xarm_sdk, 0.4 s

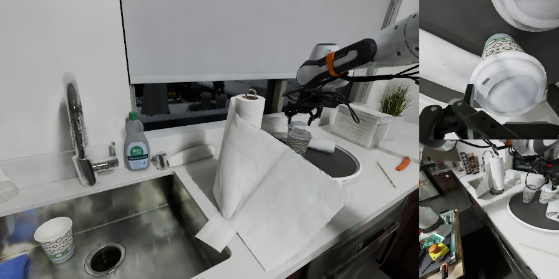R 797 -177 145, 23 -13 -97, 50 86 0, 86. Camera 142 559 438, 84 -37 -40, -39 -92 4
arm.set_servo_cartesian([797.0, -177.4, 144.7, 179.8, 15.1, 149.7])
arm.set_gripper_position(819)

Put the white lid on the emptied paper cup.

arm.set_servo_cartesian([796.0, -177.2, 165.3, 179.9, 14.6, 149.7])
arm.set_gripper_position(850)
